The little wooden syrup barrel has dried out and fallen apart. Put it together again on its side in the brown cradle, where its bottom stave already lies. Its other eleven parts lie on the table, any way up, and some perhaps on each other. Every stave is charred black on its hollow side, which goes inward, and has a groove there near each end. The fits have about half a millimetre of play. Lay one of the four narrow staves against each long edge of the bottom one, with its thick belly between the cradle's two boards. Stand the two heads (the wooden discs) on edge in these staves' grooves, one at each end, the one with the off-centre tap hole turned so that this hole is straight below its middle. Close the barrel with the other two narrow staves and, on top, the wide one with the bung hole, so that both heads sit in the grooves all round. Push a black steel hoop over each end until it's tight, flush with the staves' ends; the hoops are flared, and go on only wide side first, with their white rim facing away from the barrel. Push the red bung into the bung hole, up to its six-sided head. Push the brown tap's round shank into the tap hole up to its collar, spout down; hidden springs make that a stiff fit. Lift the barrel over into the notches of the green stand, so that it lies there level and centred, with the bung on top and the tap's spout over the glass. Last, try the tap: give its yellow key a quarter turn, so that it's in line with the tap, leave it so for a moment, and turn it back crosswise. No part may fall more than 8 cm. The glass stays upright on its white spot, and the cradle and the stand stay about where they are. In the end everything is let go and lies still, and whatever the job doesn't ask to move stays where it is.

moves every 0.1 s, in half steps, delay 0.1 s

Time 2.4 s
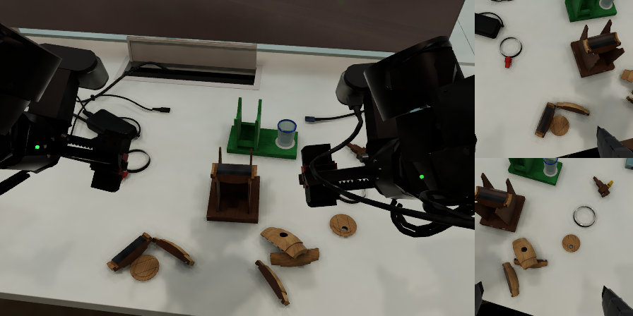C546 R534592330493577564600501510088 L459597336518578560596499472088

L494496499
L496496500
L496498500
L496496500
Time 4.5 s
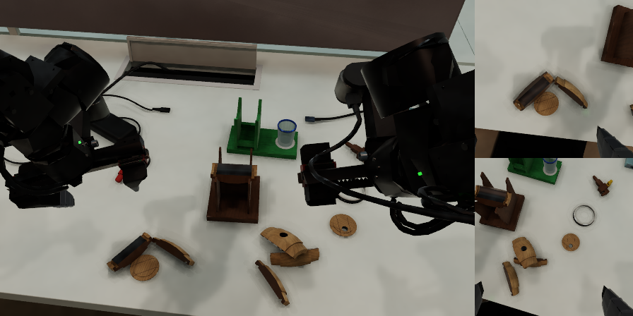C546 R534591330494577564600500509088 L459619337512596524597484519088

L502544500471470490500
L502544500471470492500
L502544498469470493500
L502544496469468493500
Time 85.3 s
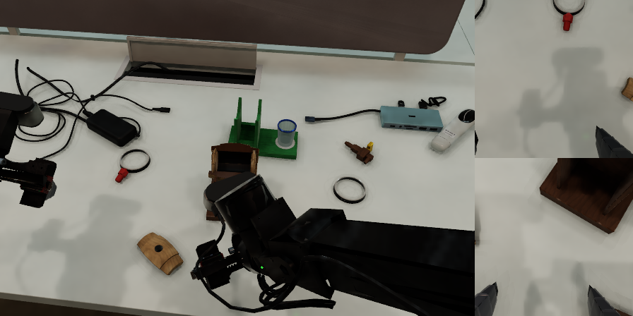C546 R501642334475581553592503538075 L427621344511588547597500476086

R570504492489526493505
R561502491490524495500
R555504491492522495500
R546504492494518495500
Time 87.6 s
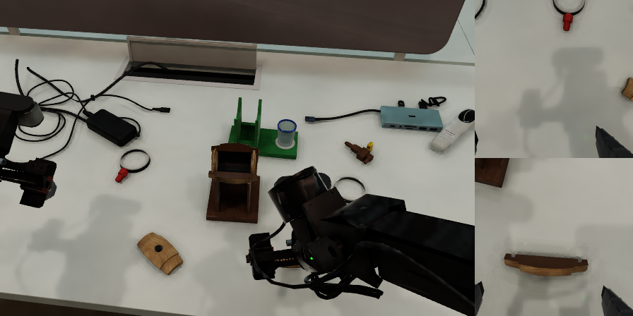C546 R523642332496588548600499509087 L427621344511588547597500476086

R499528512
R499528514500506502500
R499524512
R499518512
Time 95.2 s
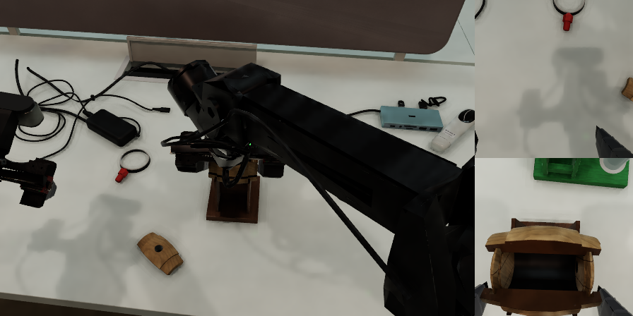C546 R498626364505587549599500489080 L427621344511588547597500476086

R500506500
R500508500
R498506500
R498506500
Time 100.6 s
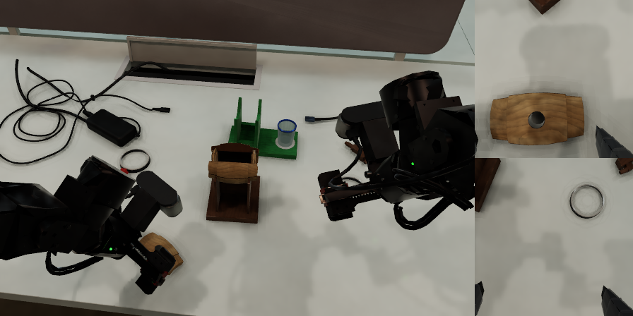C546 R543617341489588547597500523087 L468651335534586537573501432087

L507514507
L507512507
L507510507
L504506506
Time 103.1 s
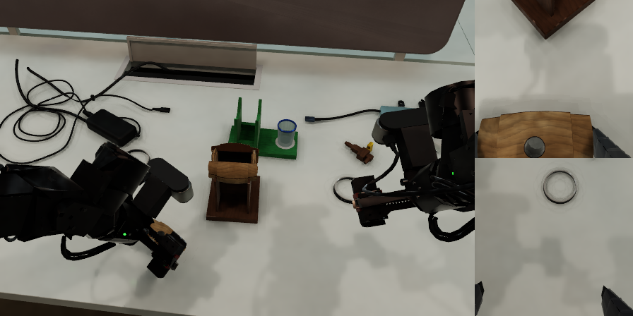C546 R555617337493587549599500514087 L472646340533586538576500434080

L526446528496476500490
L527450530496474502490
L531448532496472502490
L531448534496470500490
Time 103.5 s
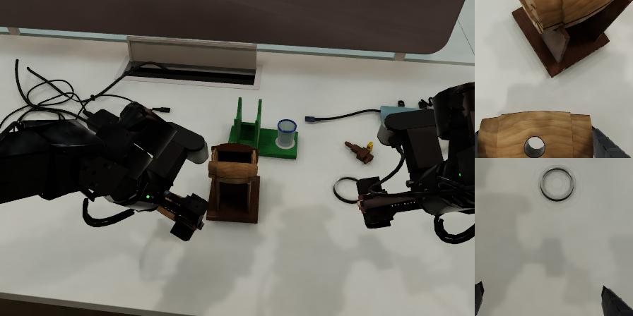C546 R555617337493587548599500514087 L479635346527587541584499446080

L516468521498480500490
L516468521498480502490
L526456528500476502490
L531448534502472500490
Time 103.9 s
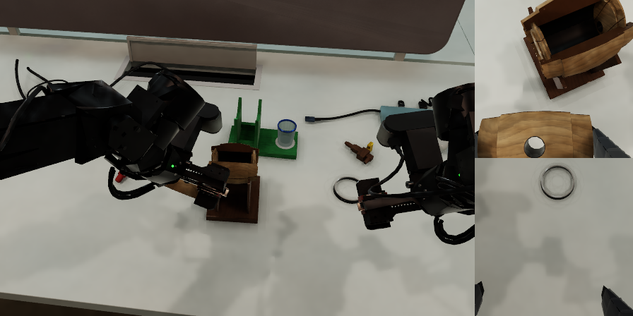C546 R555617337493588548599500514087 L484629350521588542590499457080

L531454538502470500490
L529462538502468500490
L522474526502474500490
L518488525502476500490
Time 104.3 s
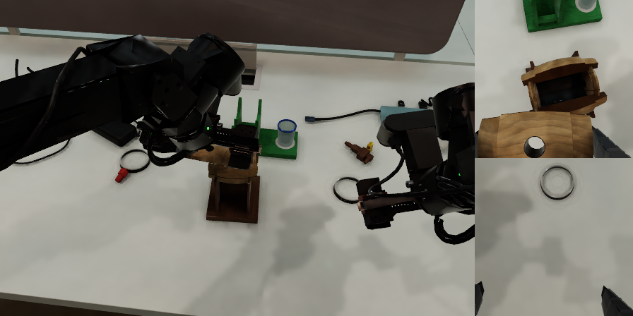C546 R555617337493588548599500514087 L493619359514587547597498475080

L518498527504478500490
L518502525504480500490
L516500519504484500490
L511502515504486500490
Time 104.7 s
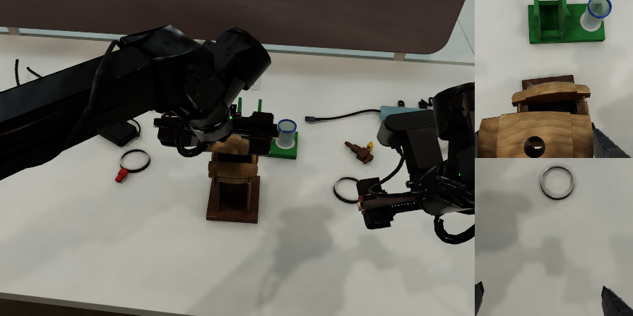C546 R555617337493588548599500514087 L498619364509586550599498487080

L507504509504490502490
L507504507504492502490
L507502507504492500490
L504500506504494500490
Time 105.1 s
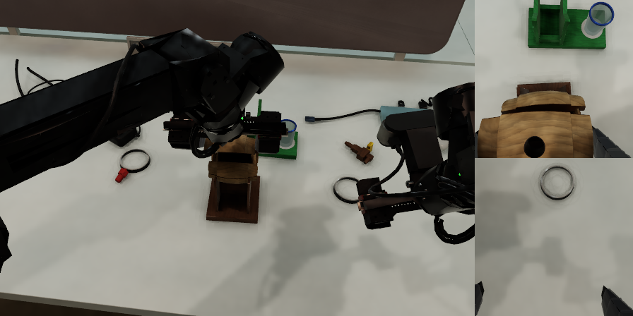C546 R555617337493588548599500514087 L501621366506586551600497492080

L502502504
L504502502
hold
hold
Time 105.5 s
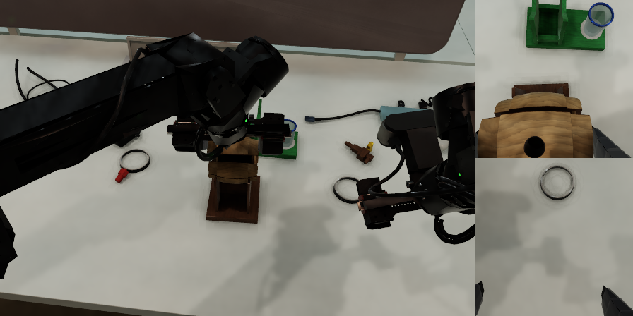C546 R555617337493588548599500514087 L502623366506586551600497493080

L498498504
L496496504
L498498502
hold
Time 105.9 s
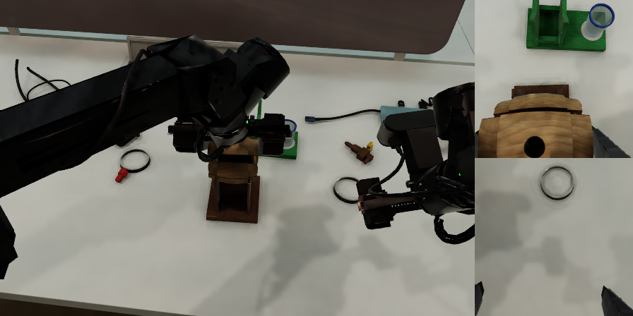C546 R555617337493588548599500514087 L502623366505585552600498494080

hold
hold
L498502500498500502490
L498506502494500502490
L498506502
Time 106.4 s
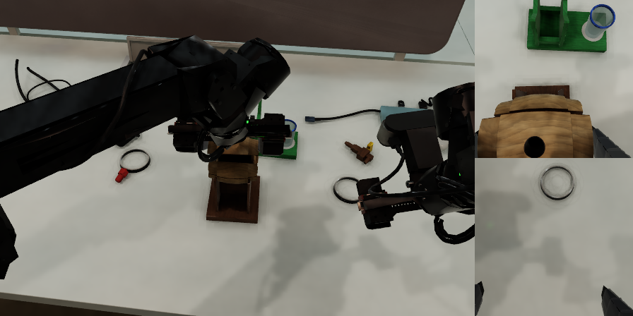C546 R555617337493588548599500514087 L502623366505585552600498494080

L498506498
L500506498
L502508498
L502514498496500500490
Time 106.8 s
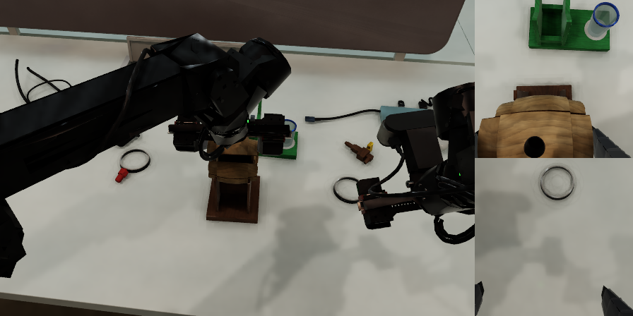C546 R555617337493588548599500514087 L501623367504586551600499494080

L502518498
L502514498
L502512500496500500490
L504514500
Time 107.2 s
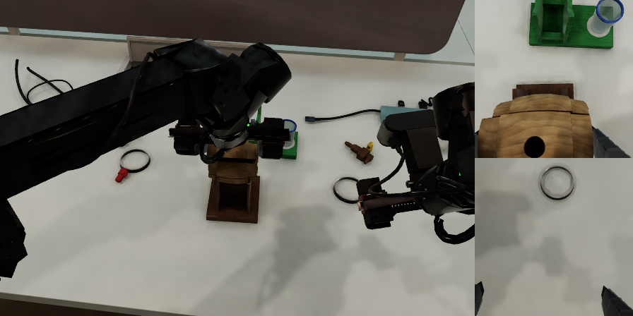C546 R555617337493588548599500514087 L501625366503586550600500495080

L502514498
L502510498
L502506498
L502504498
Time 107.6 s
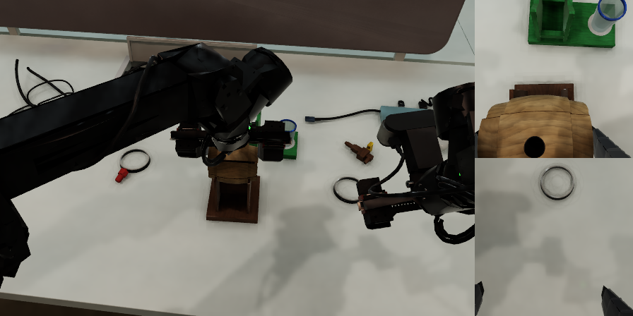C546 R555617337493588548599500514087 L501627367502587550600500495080

L502504498
L502504498
L502504498
hold
hold
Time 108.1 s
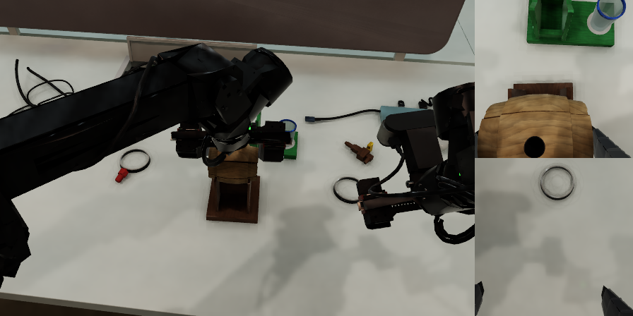C546 R555617337493588548599500514087 L502627366503587549600500495080

hold
hold
R499508516496496496486 L498502500498500502514
R497518530489490493486 L498502500500500502508
R496532547483484487492 L500494498500500500506
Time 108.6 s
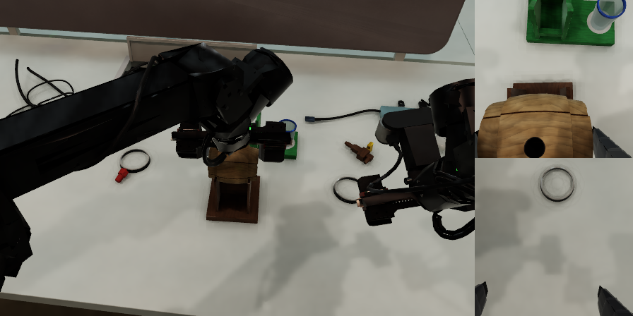C546 R555618339493589546599500516078 L502627366502587549600500495083

R494538553479478486500 L500482496
R497528536485484489500 L500482496
R497528534485484489500 L499470490
R496532547481480488500 L499456484
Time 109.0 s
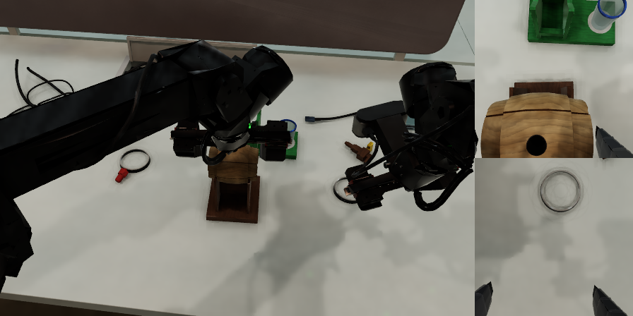C546 R554624347494593536597496526074 L501627366502587549600500495086

R497530536483484489500 L501460486
R499530532481482490500 L492452477
R498530544479478490500 L483438467
R499532534483482491500 L484444471
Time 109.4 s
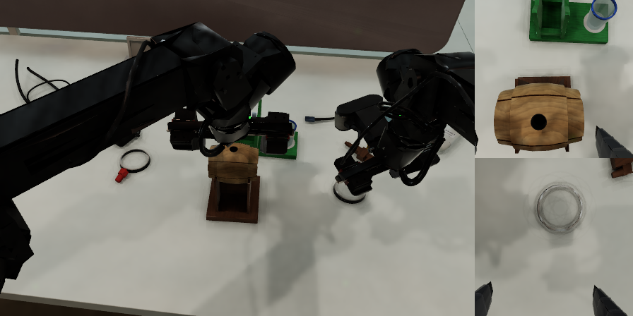C546 R553630358497597524592494538074 L501619363502588548600500495086

R498532528481482492500 L466464483498496502500
R495530541479480492500 L445482493492494505500
R497532534479480492500 L432502508488492505487
R500528518479484494500 L432516522488492503486
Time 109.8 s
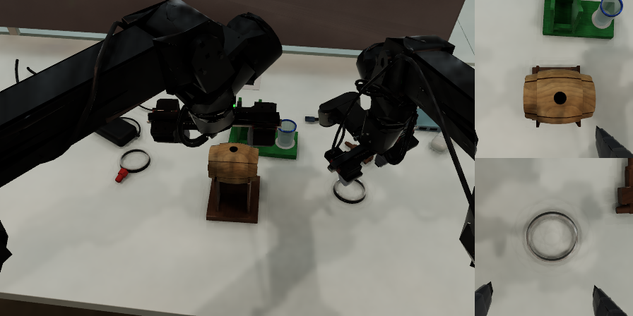C546 R553636367498599513587495550074 L494613360501589546600501497084

R499516514486488495500 L440526523488494503492
R501512508488490497500 L444526525490494501500
R500510502490492497500 L444524527490494501500
R500510500492494497500 L442524529490494501500
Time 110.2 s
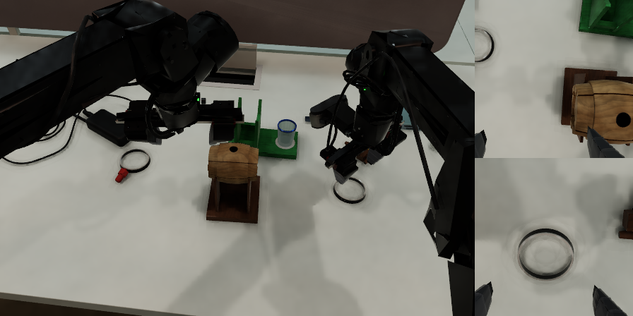C546 R552640371500600505582497556074 L482619365496593537600503504074

R500506498494496497500 L444530531490494499500
R501502494496498498500 L449538532490496499500
R501500494 L453540534490496499500
R501500494 L457544536490496499500
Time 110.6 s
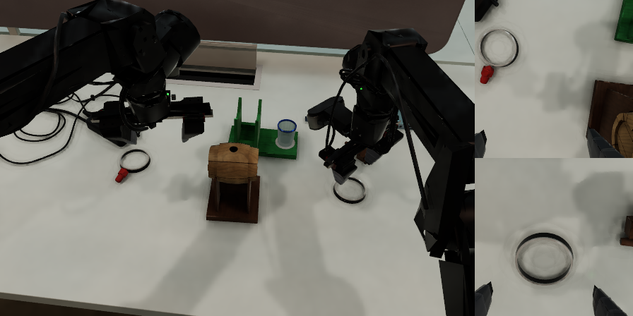C546 R552641372500600503581498558074 L470625371495595531599502510074

R500498494 L459546538490496499500
R500498494 L461548539490496499500
R502498496 L463544539492496499500
R502496498 L469536535494498497500
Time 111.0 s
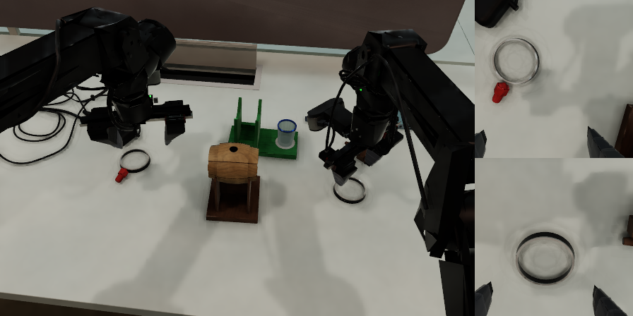C546 R552641372500600503581498558074 L463633377494597524599503515074

R502496498 L476530528496500496500
R500496500 L482524524496500498500
L489516517
L489512511498500498500
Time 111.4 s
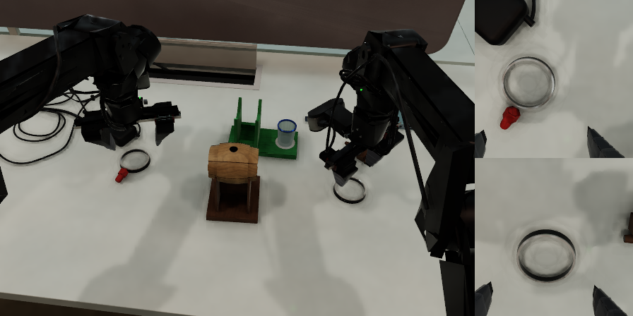C546 R552641371501600502581498558074 L457640383495598520598502518074

L489510509
L491510511498500498500
L493510511
L493510507
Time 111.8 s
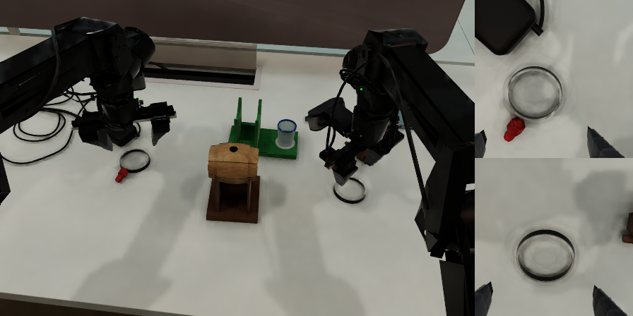C546 R552641371501600502581498558074 L455642385495598519598501519074

L492508505496502500500
L493510507
L494508502
hold
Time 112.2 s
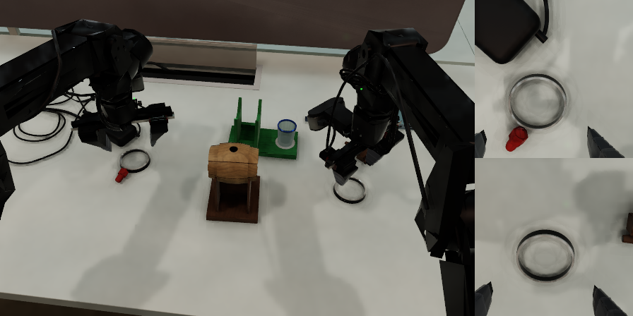C546 R552641371501600502581498558074 L453644387496598518598501519074

hold
hold
hold
hold
hold
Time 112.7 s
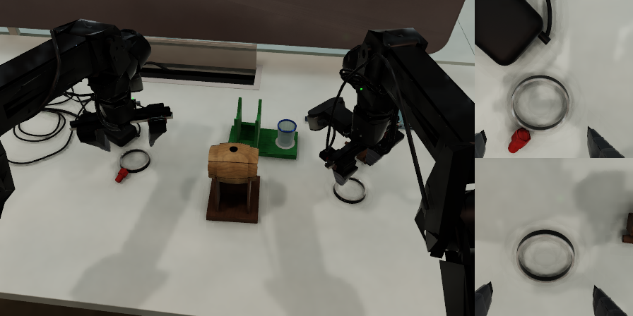C546 R552641371501600502581498558074 L453644387496598518598501519074

hold
R500510500 L500510502496498498500
R500520500 L500520504494498499500
R500532502 L498532504488498499500
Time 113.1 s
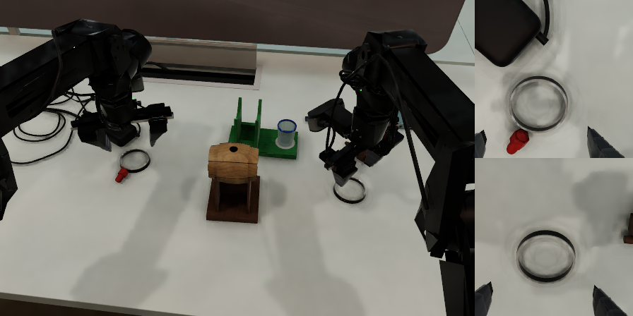C546 R552642371501600502581498558074 L453645387496599516598501519074

R500530504 L496532504488498499500
R500522504 L494528500490498499500
R500516506 L496522500492500499500
R500512506504498500500 L498516502494500499500
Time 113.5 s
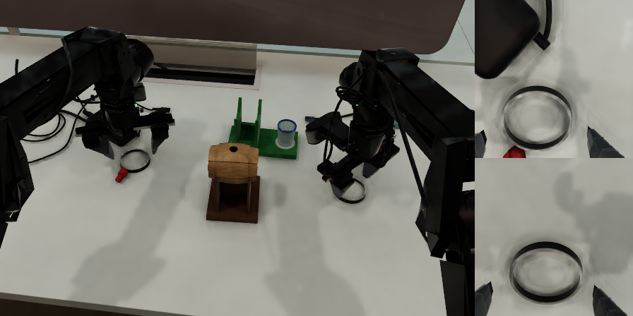C546 R552649371501600501581499558074 L453651388497599510598501519074

R500510504 L500516500494500499500
R500510504 L498514498494500499500
R498506504 L498510498
R500508502 L496510500496498500500
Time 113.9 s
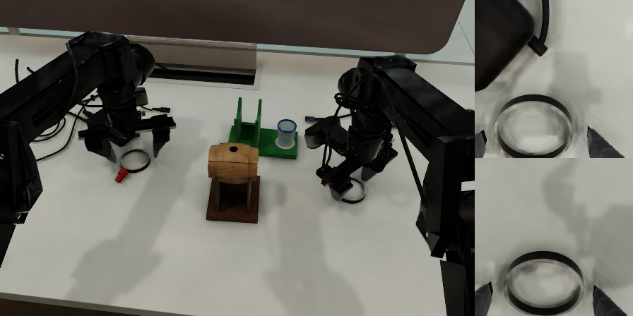C546 R552651371501600501581498559074 L453654388498600506598501519074

R500512502 L496512500496498500500
R500506502 L498510498
R500506502 L498504498
R500506502 L498504498
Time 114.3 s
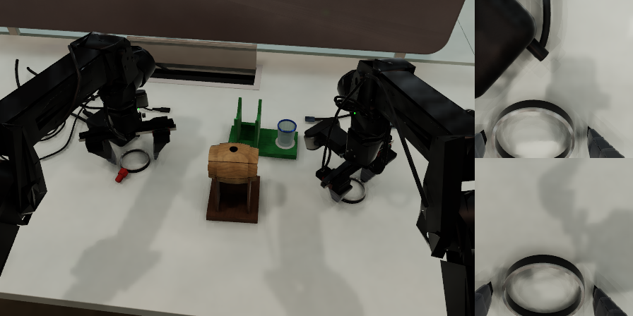C546 R552652371501600502581498559074 L453655388498600505598501519074

R500504502 L498504498
R500504502 L498504498
R500504502 L498504498
R500504502
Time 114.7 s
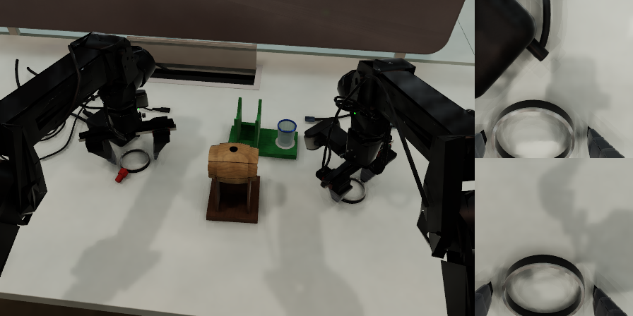C546 R552652371501600502581498559074 L453655388498600505598501519074

R500504502500500500475 L498502498498500500474
R500504502500500500475 L500502498498500498474
R502504502500502498486 L500502500500500500485
R502504502500502498489 L500502500500500500489
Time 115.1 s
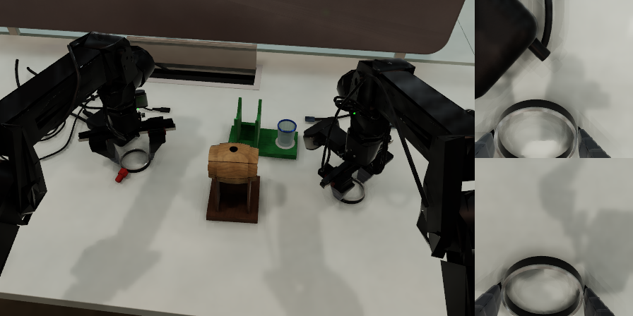C546 R552652371500600502581498559060 L453655388498600504598501519060

R504504502500500498489 L500502500500500500489
R502504502500500500489 L500502500500500500489
R502504502
hold
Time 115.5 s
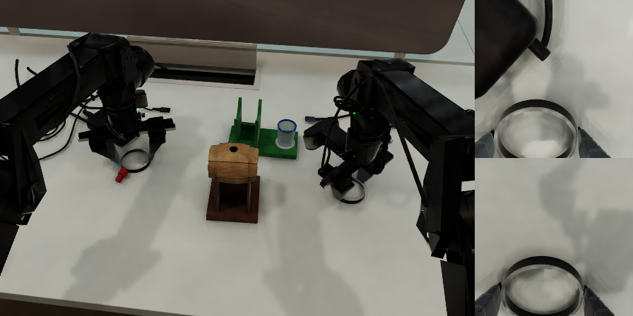C546 R552652371500600502581498559060 L453655388498600505598501519060

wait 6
R500490500 L500492500502500500490
R500478500 L500480500506500501490
R498462498502502502490 L502460500514502499490
R496446494505504508490 L504444502520502498490
R486446495511506517490 L513440507529504488490
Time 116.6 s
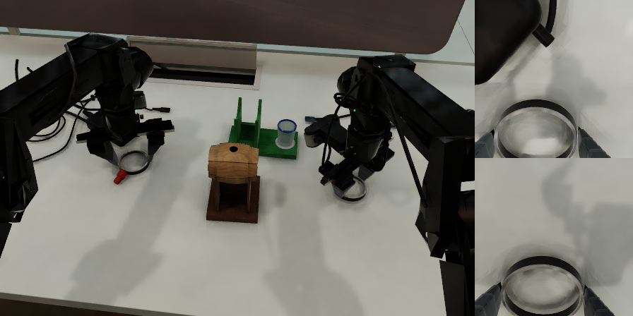C546 R552650372501600503581497559060 L453653386498600506598500519060

R478450496520508524490 L516454505528506480490
R470464499527508532490 L524466504530510471490
R466470503531508536490 L528470504529514467490
R464470507533508537490 L529470506531516467490
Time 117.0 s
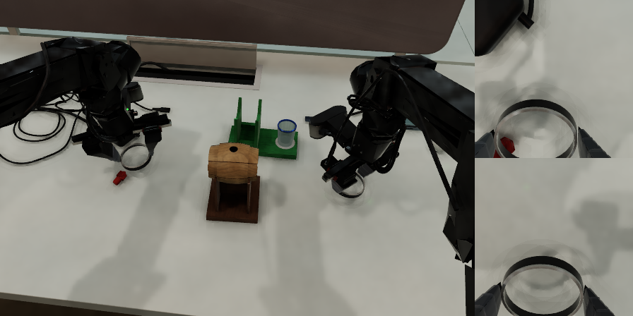C546 R549645370488598514584502555060 L456648384511597520598485515060

R465468509533506537490 L531468505531516467490
R463466509531504538490 L531468505533518467490
R463466509531502540490 L532468503533520467490
R462466507531498540490 L532466503534520469490
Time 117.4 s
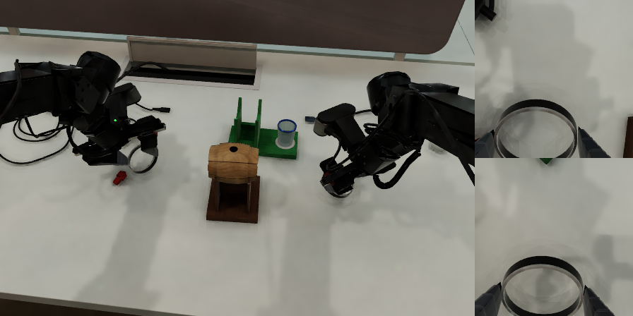C546 R544643369470590532585510552060 L461646382533589532594465502060

R462464507533496539490 L530464503536520471490
R460462505533494539490 L530464503536522471490
R460460505533492539490 L530462503536524471490
R460458505533490539490 L530462501538524473490
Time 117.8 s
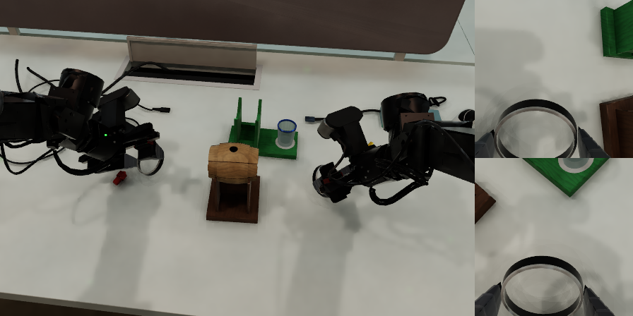C546 R539642369451574546581519555060 L465645380552576540585450485060

R462458503533486539490 L530460500538524473490
R460456501533484537490 L530460500538524475490
R462456499533482535490 L530460498540526477490
R462456499533478535490 L528460496540526477490
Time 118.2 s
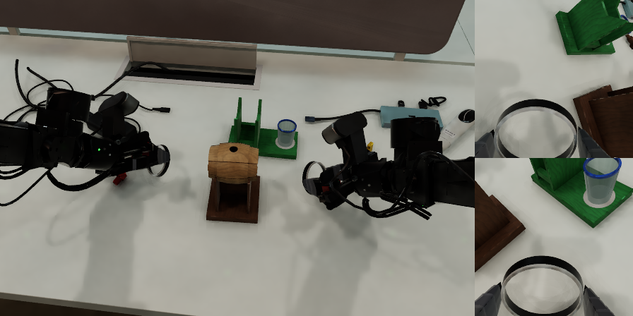C546 R533639368434553554573526563060 L470642377568559544573441465060

R462460497531476534490 L528460496540526477490
R461464493529472532490 L528462494540526479490
R459462491531470530490 L527468492541526481490
R461464487530468526490 L525468492541526483490
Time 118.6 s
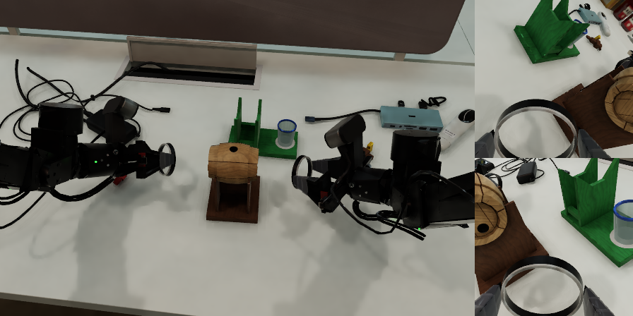C546 R527635368420530551559526577060 L474639375581540543559441444060

R463464487530468524490 L525468490541528483490
R463466485530466520490 L525468488541528485490
R463464485530464518490 L525470486541526485490
R465466485529464514490 L525470486541526487490
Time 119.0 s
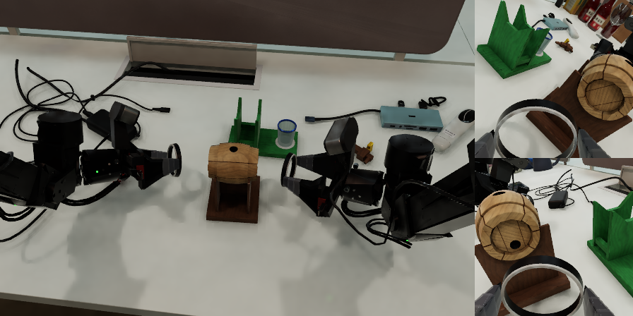C546 R521632366409510539541519589060 L478637373591523536543450425060

R464470483527464512490 L523472486541526487490
R467476485521472506490 L525472484543528488490
R469482487516478503490 L525470484543528488490
R477486494510488501490 L525470484543526490490
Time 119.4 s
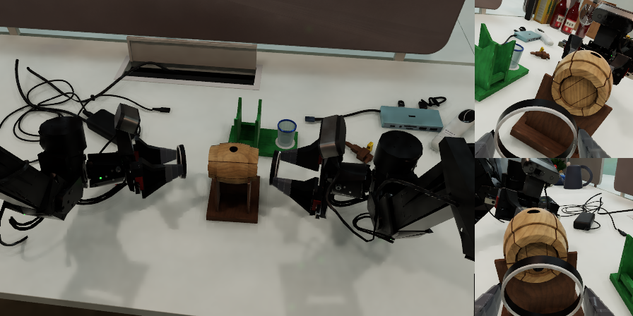C546 R516630365403500523523508597060 L482635370596509525526464411060

R484490495504492502490 L523474484543526490490
R490490497 L523476484541524491490
R494490497 L521478484538522493490
R498490498 L515482489528514496490
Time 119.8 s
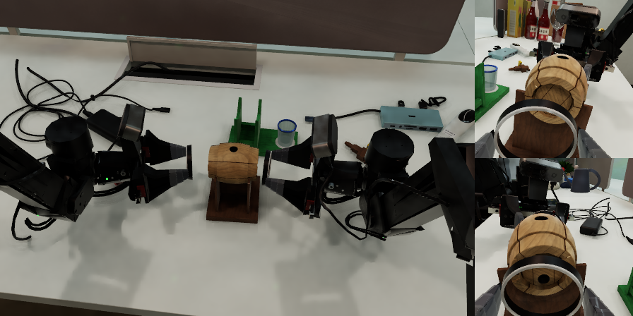C546 R513629364402499519519506598060 L486633368599500510510483402060

R500490498 L513486493520510496490
R500490498 L514488497516506497490
R500492498 L516488497516506497490
R500494498 L516488497514504499490
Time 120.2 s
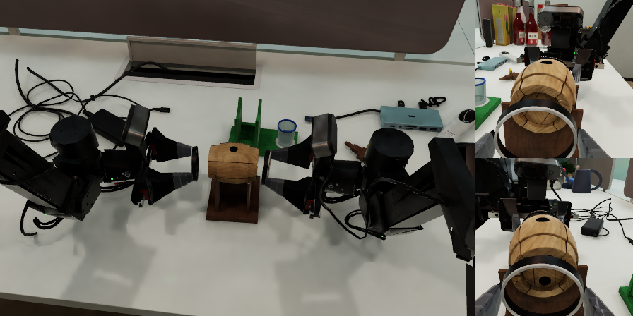C546 R513629364402499518518506598060 L488632366600498504504492400060

R500494500 L516490499510502499490
R500494500 L512490501506502500490
R500496500 L506488503506500498490
L502490504506498498490
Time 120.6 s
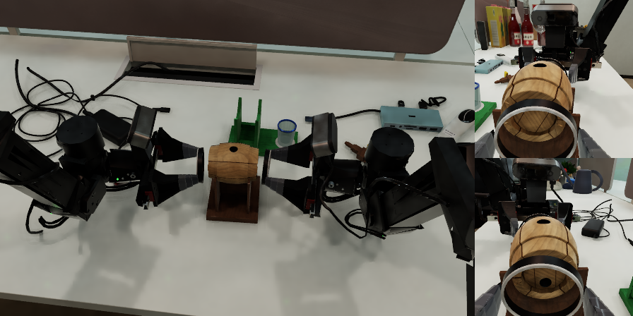C546 R513629364402499518518506598060 L490632365600498502502494400060

L502490504506498498490
L502490504
L502492504
L502492504
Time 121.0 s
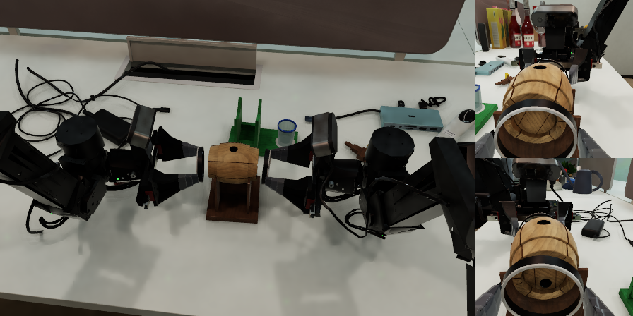C546 R513629364402499518518506598060 L490632366600497502502495400060

L500494502
hold
hold
hold
